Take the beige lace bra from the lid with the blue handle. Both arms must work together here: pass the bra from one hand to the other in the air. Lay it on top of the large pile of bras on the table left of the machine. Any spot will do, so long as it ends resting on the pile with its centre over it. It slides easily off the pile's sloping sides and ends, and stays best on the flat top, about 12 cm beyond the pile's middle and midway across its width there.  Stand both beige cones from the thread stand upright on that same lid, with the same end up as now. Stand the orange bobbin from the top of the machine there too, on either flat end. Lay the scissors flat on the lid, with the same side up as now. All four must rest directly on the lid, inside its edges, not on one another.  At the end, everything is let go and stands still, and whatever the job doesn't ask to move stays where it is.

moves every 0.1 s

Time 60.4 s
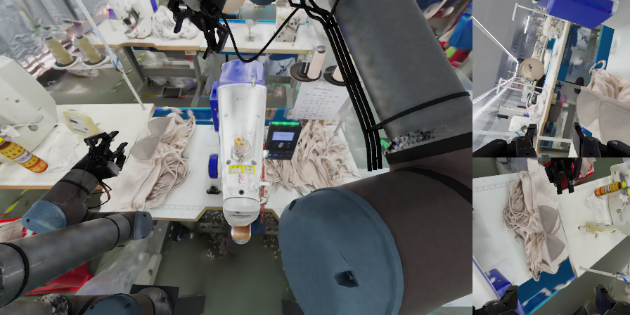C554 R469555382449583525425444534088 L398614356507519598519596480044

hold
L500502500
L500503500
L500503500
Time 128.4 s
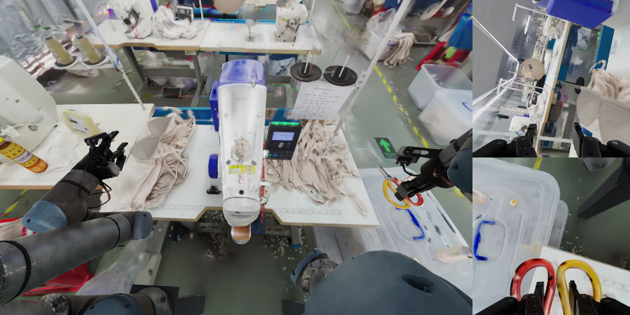C554 R629634308500600500403500476031 L398614356507518598519596481044

R512494499
R506498500
R503500500
R502501500
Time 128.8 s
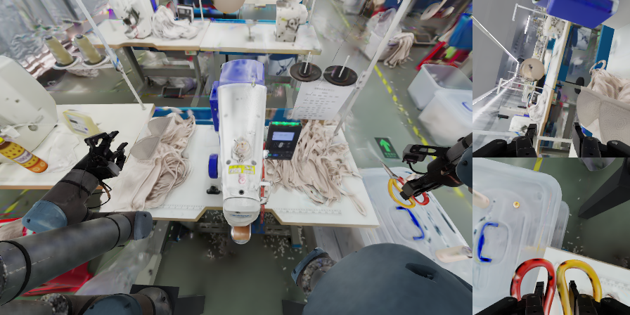C554 R631633308500600500403500477031 L398614356507518598519596481044

R502501500
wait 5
R503504501
R511514504500501500490
R524531507500502500490
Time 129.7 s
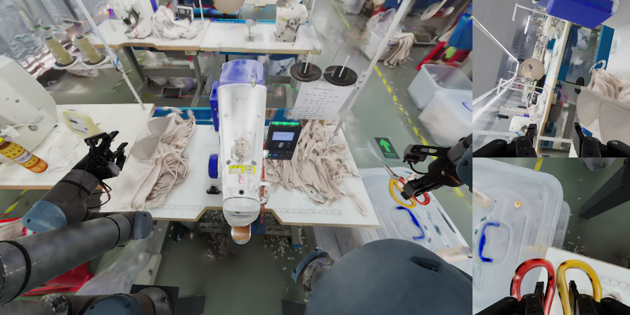C554 R632634308500600500403500477031 L398614356507518598519596481044

R539551510500504500490
R552572511499505500490
R561591509499506500490
R565607504499507500490
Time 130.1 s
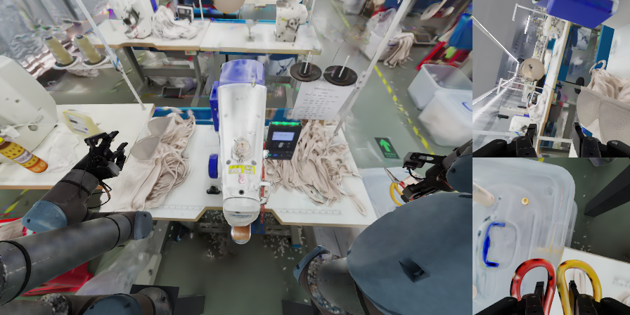C554 R644649311500600500402500481031 L398614356507518598519596481044

R550587501500506500490
R547595495500506501490
R543600489500507501490
R540610483500507501490
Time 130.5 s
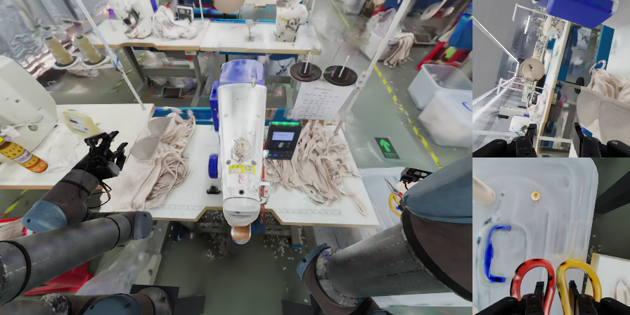C554 R657672311500600500401500486031 L398614356507518598519596481044

R535614478500508500490
R527610474500507500490
R519599473500507500490
R511582475500506500490
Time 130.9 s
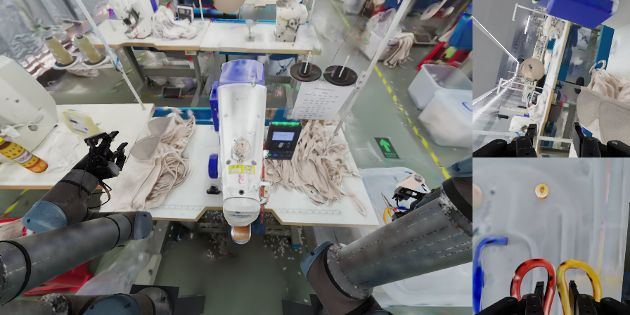C554 R664698305500600500400500492031 L398614356507518598519596481044

R506560480500504500490
R502539486
R500523492
R499512495
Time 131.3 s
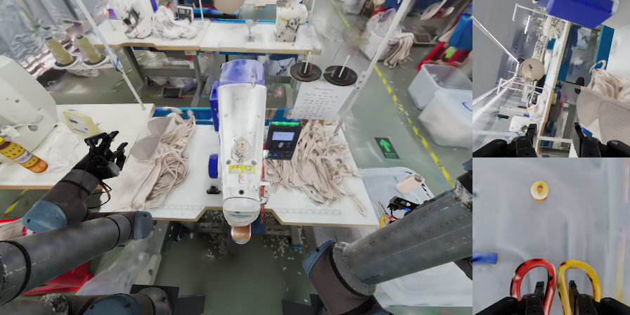C554 R666710302500600500400500495031 L398614356507518598519596481044

R499506498
R498503499
R498502499
R498501499
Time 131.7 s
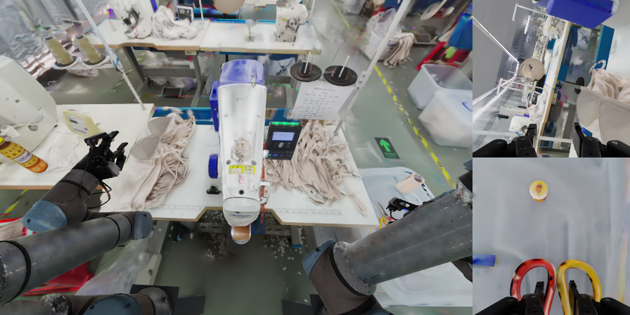C554 R666711301500600500400500495031 L398614356507518598519596481044

hold
hold
hold
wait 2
R501499500500500500514
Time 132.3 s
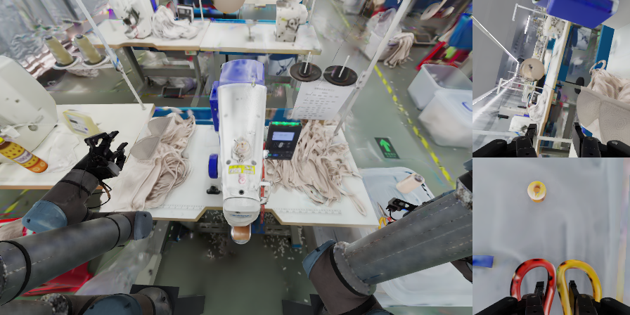C554 R665711301500600500400500495031 L398614356507518598519596481044

R501499500500500500511
R501499500500500500511
R501498501500500500511
R501489501500500500511
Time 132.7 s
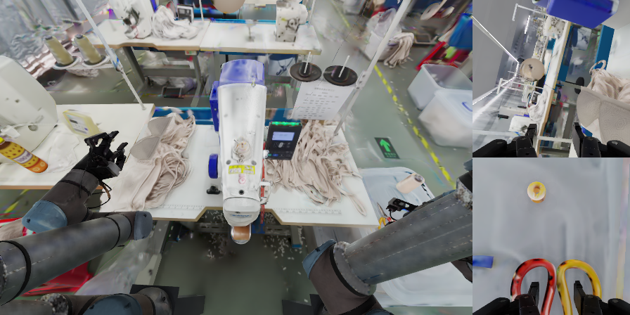C554 R665711301500600500400500495042 L398614356507518598519596481044

R501481501
R501467501
R500456500
R500444500
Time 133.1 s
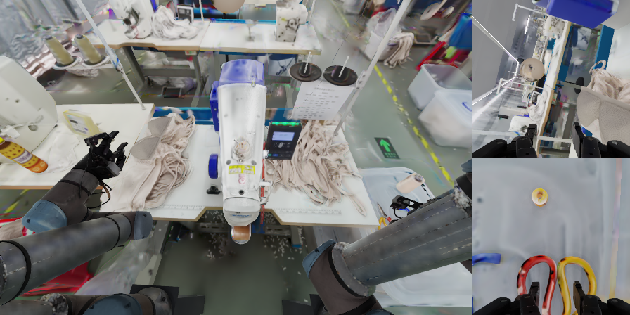C554 R666704301500600500400500495042 L398614356507518598519596481044

R500435500
R500434500
R500435500
R499444500
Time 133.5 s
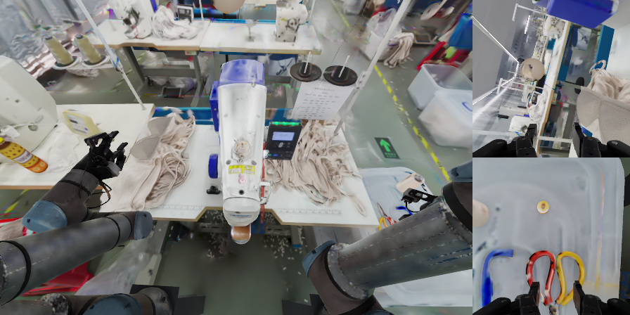C554 R666688301500600500400500495042 L398614356507518598519596481044

R499452500
R499467500
R500479500
R500489500
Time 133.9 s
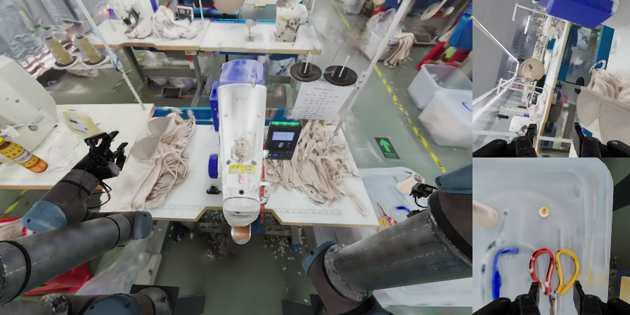C554 R666679301500600500400500495042 L398614356507518598519596481044

R500495500
R500498500
hold
hold
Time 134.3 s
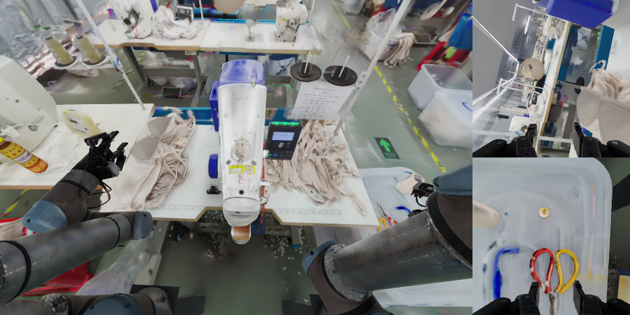C554 R665678301500600500400500495042 L398614356507518598519596481044

hold
hold
hold
hold
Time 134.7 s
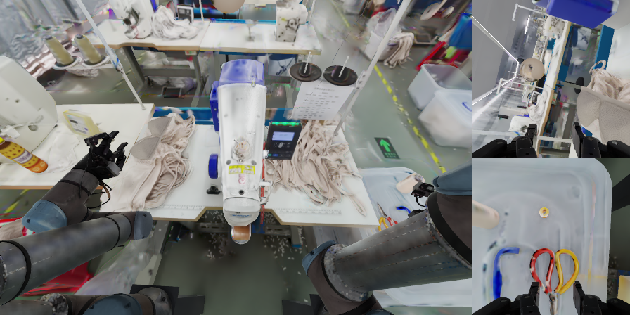C554 R665678301500600500400500495042 L398614356507518598519596481044

hold
hold
hold
hold
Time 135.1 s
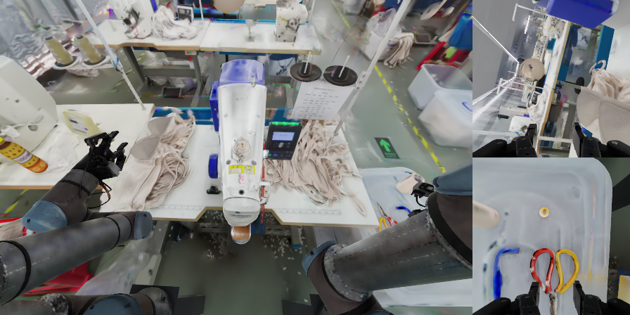C554 R666678301500600500400500495042 L398614356507518598519596481044

hold
hold
hold
hold
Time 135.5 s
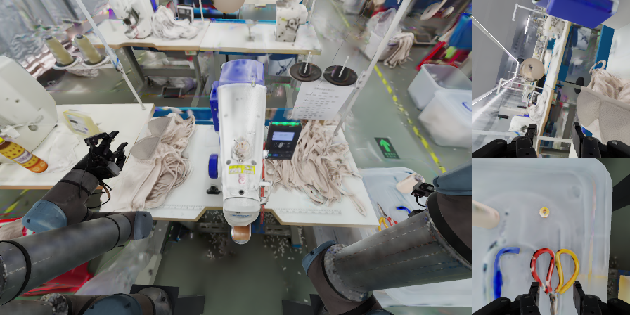C554 R666678301500600500400500495042 L398614356507518598519596481044

done
